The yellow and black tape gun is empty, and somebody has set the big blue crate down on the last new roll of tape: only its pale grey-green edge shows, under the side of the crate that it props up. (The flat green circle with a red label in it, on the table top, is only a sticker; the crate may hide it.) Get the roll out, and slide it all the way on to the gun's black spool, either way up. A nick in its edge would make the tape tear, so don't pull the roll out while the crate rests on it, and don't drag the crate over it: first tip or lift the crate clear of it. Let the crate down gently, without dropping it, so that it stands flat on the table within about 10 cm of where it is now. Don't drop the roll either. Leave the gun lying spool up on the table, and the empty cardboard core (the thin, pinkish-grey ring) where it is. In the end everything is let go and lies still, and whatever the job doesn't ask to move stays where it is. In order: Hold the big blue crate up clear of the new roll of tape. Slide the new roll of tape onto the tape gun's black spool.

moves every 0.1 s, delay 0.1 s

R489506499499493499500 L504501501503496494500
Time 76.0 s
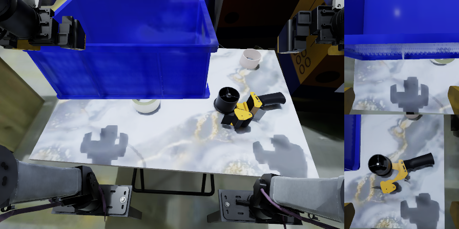C557 R573563331502587549600501493094 L435568340502588548600499498094

R477512498499486499500 L508502501506491489500
R468518497499480498491 L512502501508488484492
R465516496500477498491 L514497501511486481492
R465513497502476498491 L515492503513485480491
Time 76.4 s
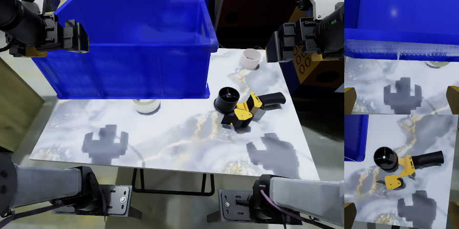C557 R567569330497589545600500506089 L437571340506587549599491505089

R464513499502475499495 L515493504513484479495
R464514499502475499493 L515493505513484479494
R463514499502475499495 L515494506513484478500
R463514499502475499492 L515492507513484478493
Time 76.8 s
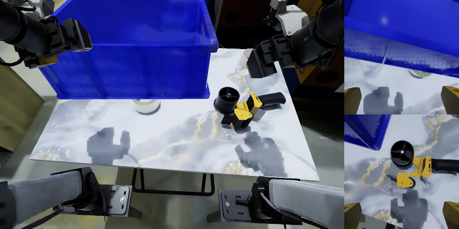C557 R556575329488590541595499530079 L441572340512580559594472519080

R463514498502476500495 L515491507514484478495
R464514498502476500493 L515491508514484479493
R464515498501476500495 L515491507514485479500
R463515498501475500492 L514490508514484479494
